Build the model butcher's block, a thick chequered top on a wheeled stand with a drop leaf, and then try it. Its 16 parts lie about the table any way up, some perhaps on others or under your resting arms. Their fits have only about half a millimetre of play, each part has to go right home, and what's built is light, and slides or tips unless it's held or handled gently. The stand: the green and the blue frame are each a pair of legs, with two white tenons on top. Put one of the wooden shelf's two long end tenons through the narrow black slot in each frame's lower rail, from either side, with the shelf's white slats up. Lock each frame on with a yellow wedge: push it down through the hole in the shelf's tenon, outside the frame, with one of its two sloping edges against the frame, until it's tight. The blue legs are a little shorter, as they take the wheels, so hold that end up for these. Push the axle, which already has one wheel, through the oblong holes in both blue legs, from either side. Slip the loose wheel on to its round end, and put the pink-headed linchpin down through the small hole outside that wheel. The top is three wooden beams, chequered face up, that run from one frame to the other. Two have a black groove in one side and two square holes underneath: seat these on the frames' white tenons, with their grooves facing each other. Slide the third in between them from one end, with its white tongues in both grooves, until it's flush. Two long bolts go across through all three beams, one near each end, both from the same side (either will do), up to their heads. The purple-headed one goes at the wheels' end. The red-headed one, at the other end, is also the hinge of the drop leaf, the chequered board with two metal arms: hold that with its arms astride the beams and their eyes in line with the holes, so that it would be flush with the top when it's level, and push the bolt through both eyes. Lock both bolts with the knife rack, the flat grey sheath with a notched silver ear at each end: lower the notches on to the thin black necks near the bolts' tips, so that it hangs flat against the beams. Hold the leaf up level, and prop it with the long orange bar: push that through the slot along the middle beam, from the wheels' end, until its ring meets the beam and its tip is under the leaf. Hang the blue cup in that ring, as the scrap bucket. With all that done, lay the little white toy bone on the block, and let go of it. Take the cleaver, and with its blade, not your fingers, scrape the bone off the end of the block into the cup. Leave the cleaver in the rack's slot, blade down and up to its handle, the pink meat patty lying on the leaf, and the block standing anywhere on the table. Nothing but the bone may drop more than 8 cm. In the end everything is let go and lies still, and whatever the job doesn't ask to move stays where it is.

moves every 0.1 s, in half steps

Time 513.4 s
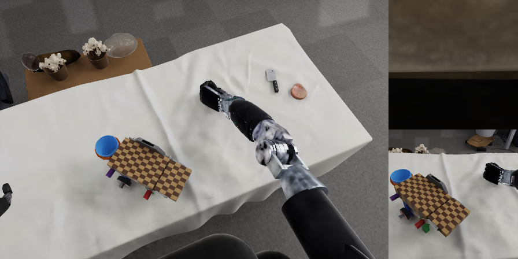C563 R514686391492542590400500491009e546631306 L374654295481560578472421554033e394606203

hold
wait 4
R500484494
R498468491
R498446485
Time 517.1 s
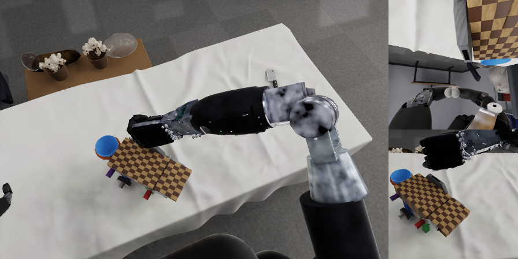C563 R461641326437555554436502423009e543579301 L374654295481560578472421554034e394606203

R426512414497476497496e433496480
R443520433499482498496
R458528449496486499496
R478534475498492499496
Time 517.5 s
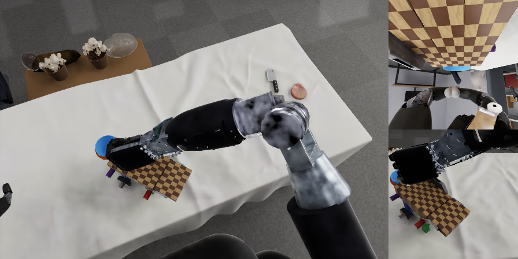C563 R450645313431557545446501416009e533580298 L374654295481560578472421554034e394606203

R494536492
R500522500
R502510501
R501502502
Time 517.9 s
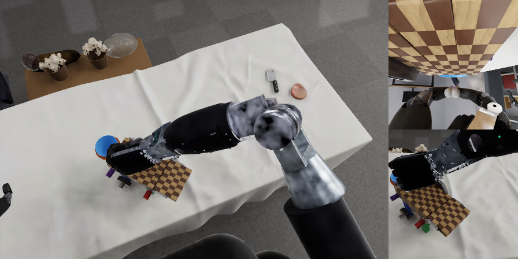C563 R450649312431557544447501415009e531583299 L374654295481560578472421554034e394606203

hold
R499508502
R499512502
R500514500
R501514502
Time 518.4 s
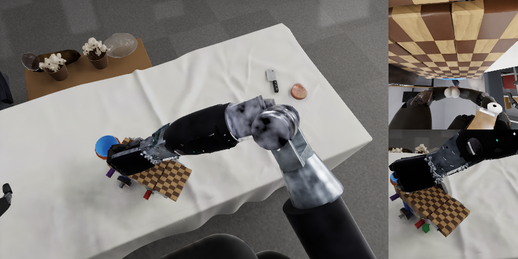C563 R450651313431557544447501415009e530584299 L374654295481560578472421554034e394606203

R501512502
R499512502
R499510502
R502506501
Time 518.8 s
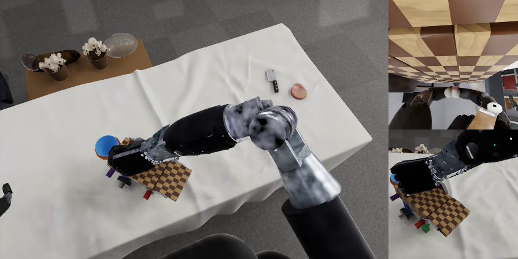C563 R450652313431557544447501415009e530585299 L374654295481560578472421554034e394606203

hold
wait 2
R500502500498500499526
R500502500498500499526
R500500500500500500515
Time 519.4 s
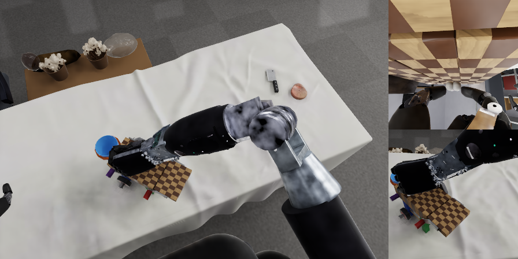C563 R450653313431557544447501415021e530585299 L374654295481560578472421554034e394606203

R500500500500500500505
hold
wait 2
R500490500
R502482499
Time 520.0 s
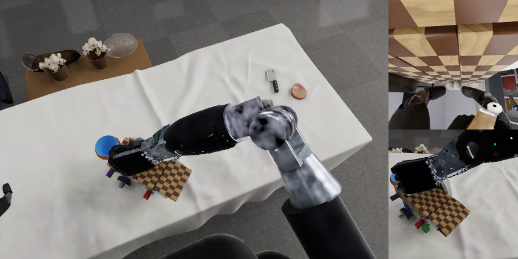C563 R450652313431557544447501415023e530584299 L374654295481560578472421554034e394606203

R505460497
R505444495
R503462497
R501488498
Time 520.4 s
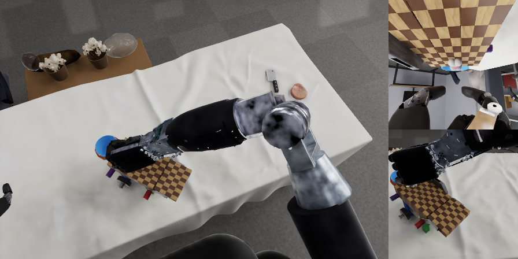C563 R451644313431557544447501415023e534579298 L374654295481560578472421554034e394606203

hold
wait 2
R518490511498504501500
R538482522498506501500
R571498544497510505500
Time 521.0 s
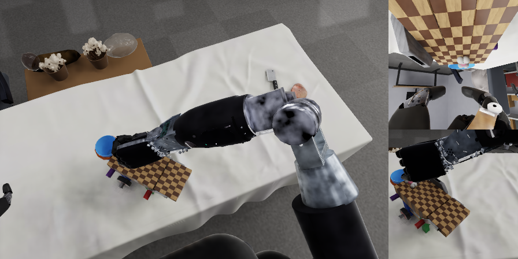C563 R456643316431557545444499417023e539578299 L374654295481560578472421554034e394606203

R598520559496516507500
R611532567496522507500
R609532564496522509500
R609534564494524507500
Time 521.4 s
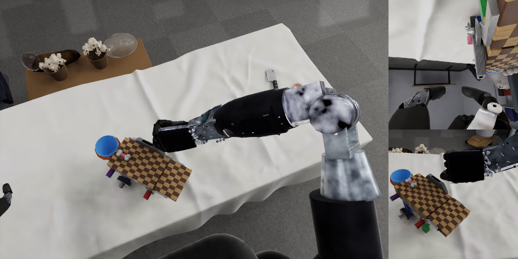C563 R478648329435554554433492426023e555580302 L374654295481560578472421554034e394606203

R609534566494528507500e565514505
R607532564497530505500
R609532564495532503500
R607532564495532503505
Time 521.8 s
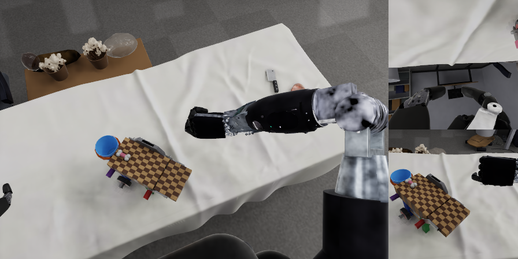C563 R500655342446553565419487443024e567583303 L374654295481560578472421554034e394606203

R609532566498534501505
R609532564500536500500e557530496
R609532564501536498500e553532495
R609532564500536494500
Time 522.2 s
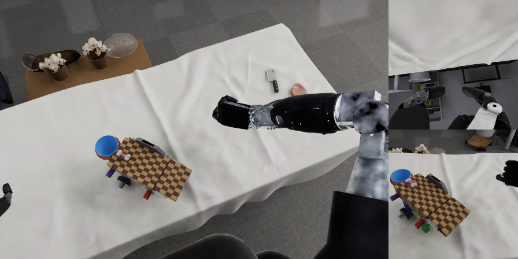C563 R523661356464554576407488465025e577588302 L374654295481560578472421554034e394606203

R609532564500536492500
R609532564501534490500
R609532564501532488500
R607532564501530488500e520540503
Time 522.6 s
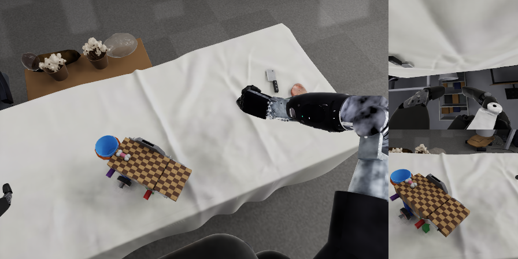C563 R545667370488555583401495489025e581594303 L374654295481560578472421554034e394606203

R608534562501528488500e515546504
R610534562501526488505
R604534561499522487505
R584532551501520488500
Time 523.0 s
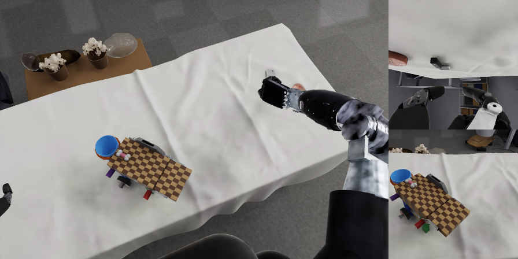C563 R567673383508555583400503507026e581604304 L374654295481560578472421554034e394606203

R563532542501516488500
R534536530500508494500
R515536521
R504524509
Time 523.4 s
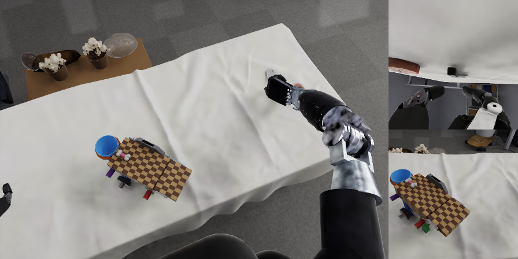C563 R574679389514554583401507512026e578614306 L374654295481560578472421554034e394606203

R499508502
hold
hold
R500510506
R502518509
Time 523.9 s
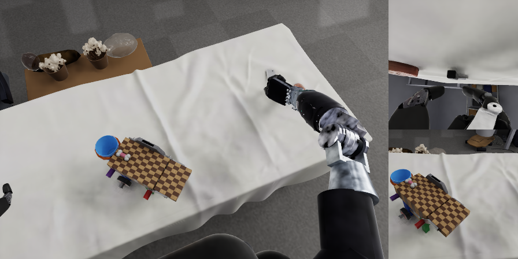C563 R574681390514554583401507512026e577617306 L374654295481560578472421554034e394606203

R500522506
R500514506
R501510504
R501510504
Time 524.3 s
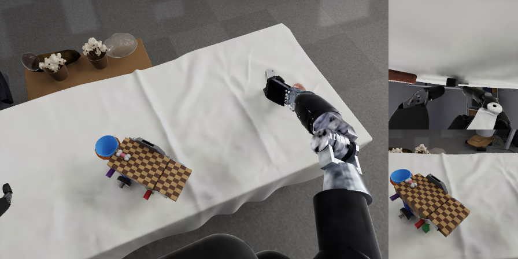C563 R574684391514554583401507512026e575622306 L374654295481560578472421554034e394606203

R499512504
R499512504
R501512502
R501510502
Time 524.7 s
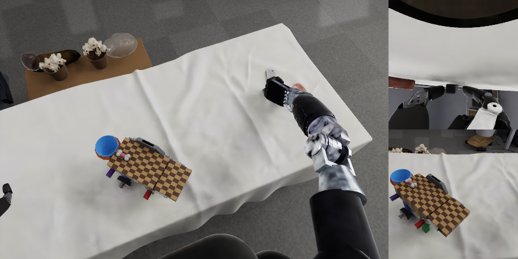C563 R574685392514554583401507512026e573626305 L374654295481560578472421554034e394606203

R499506502
hold
hold
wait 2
R500504500
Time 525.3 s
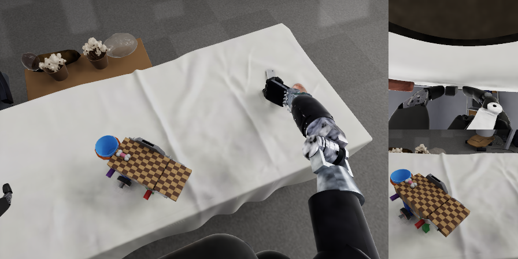C563 R574686392514554583401507512026e573628305 L374654295481560578472421554034e394606203

R500506500
R499504498
R499504498
R499504498
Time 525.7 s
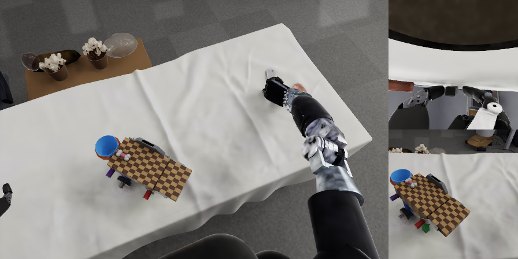C563 R574686392514554583401507513026e573628305 L374654295481560578472421554034e394606203

R499504498
R499504498
R499504498
R499504498
R499504498
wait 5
R502502501507502506500
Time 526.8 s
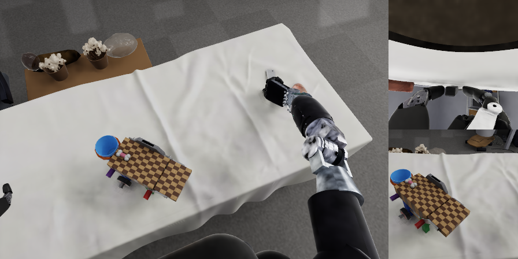C563 R574686392514553584401506513027e573629305 L374654295481560578472421554034e394606203

R503502505513504514500
R503502505508502508494
R503502503502500501494
R500500500500500500500
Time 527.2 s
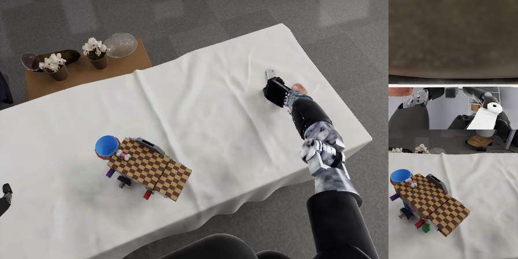C563 R574687393513550585401501514026e572631304 L374654295481560578472421554034e394606203

R500500500
hold
hold
hold
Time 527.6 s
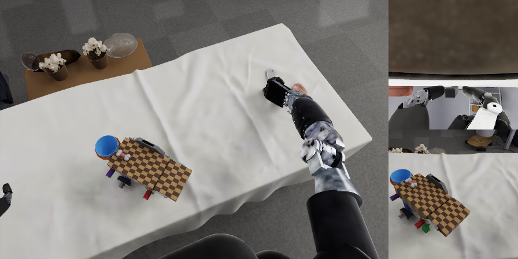C563 R574687393513551585401501514026e572631304 L374654295481560578472421554034e394606203

hold
R501500502502500501495
R503500503504500501495
R503500503504500501495
R503500503
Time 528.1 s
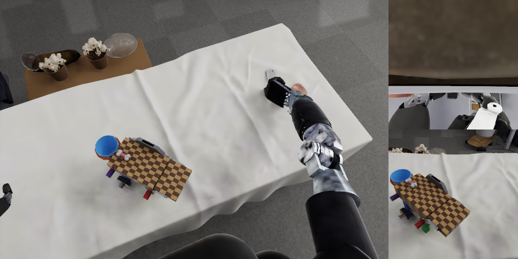C563 R575687393513550586401501514019e572633303 L374654295481560578472421554034e394606203

R501500502502500501484
R499500502502500501485
R499496502502500501492
R500500500500500500492
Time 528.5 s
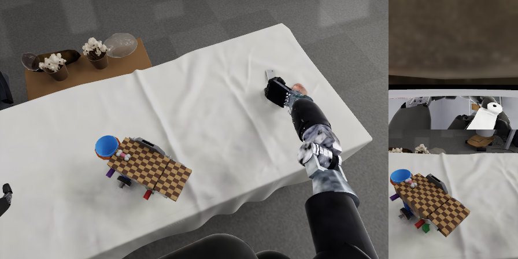C563 R575687393512550586401500514012e572634303 L374654295481560578472421554034e394606203

R500500500500500500492
hold
hold
hold
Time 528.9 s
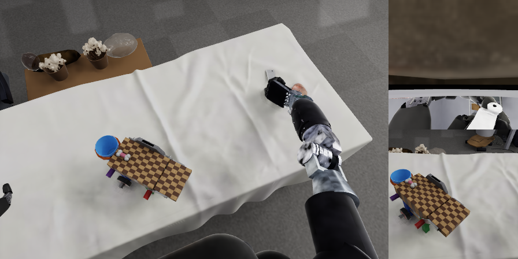C563 R575687393512550586401500514012e572633303 L374654295481560578472421554035e394606203

hold
R499488498
R496478493
R495468486
R496462482
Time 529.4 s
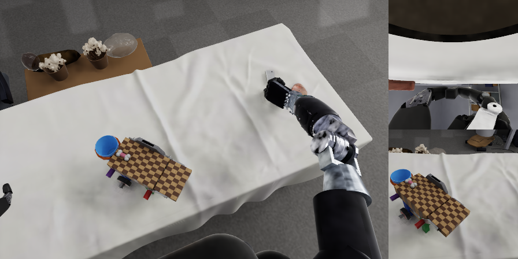C563 R574684390512551585401500514012e576622305 L374654295481560578472421554035e394606203

R494460476
R493460471
R498474485
R502486499
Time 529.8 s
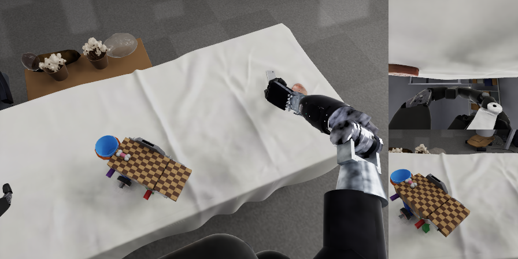C563 R572679386512551585401500514012e580611305 L374654295481560578472421554035e394606203

R503494503
R503494503
R505494503
R505494503
R503496503
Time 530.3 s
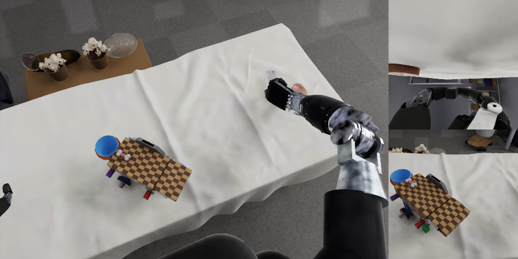C563 R573679386512551585401500514012e581611305 L374654295481560578472421554035e394606203

R501496502
hold
hold
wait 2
R493484496498510508493
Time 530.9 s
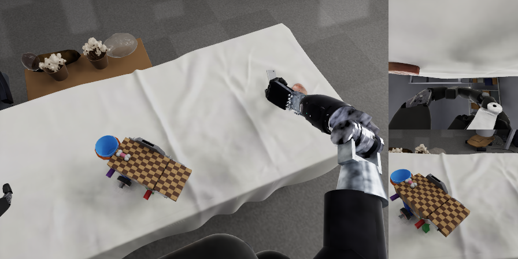C563 R573678386513550585401500516012e581610305 L374654295481560578472421554035e394606203

R486468492497522518493
R480460490495526526493
R480462489495528528493
R480462489492532529493
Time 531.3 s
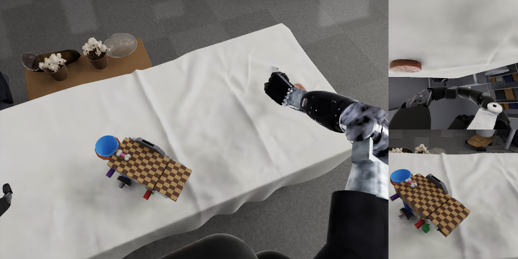C563 R570671384520555581407486533012e584604303 L374654295481560578472421554035e394606203

R478462488490532530493
R474464487489534532493
R471468486489538534493
R465474483484538535493
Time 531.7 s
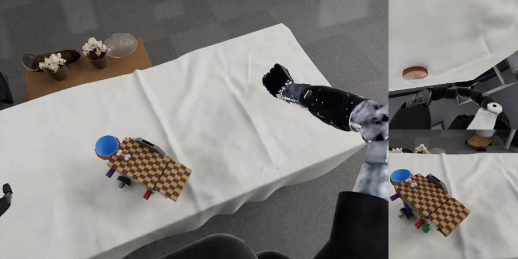C563 R565664381527569567428469562012e587599301 L374654295481560578472421554035e394606203

R464478480482540537493
R464480480480542538493
R462484480477540539493
R462488480475540541493
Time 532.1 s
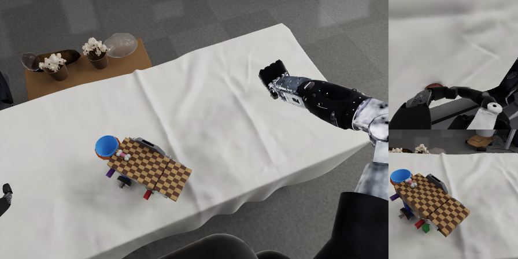C563 R559660377525584549457464583012e587598300 L374654295481560578472421554035e394606203

R462490478470542542493
R462492478468542541493
R462494480468540543493
R462496480465538545493
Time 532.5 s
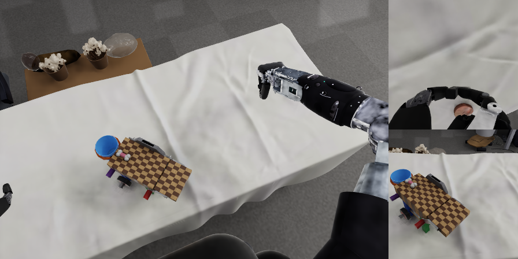C563 R550658372503598518501482598012e587599301 L374654295481560578472421554035e394606203

R464498478463538544493
R462500478463536546493
R462502478461534547493
R464502478459532547493e497512503
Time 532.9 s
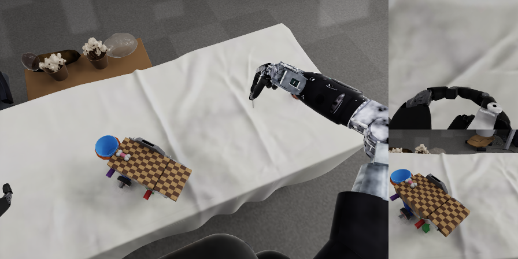C563 R542658367470595492528517595012e587603301 L374654295481560578472421554035e394606203

R464502478461532547493e497512503
R466502481461530546493
R466502479461526547493
R465504476462524550493
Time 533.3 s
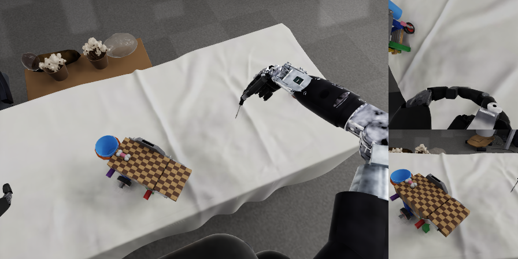C563 R536657363440577478535550579012e588606301 L374654295481560578472421554035e394606203

R467504477462524548493
R467506477463522546493
R465506476465520547493
R463508476467518545493e502522499
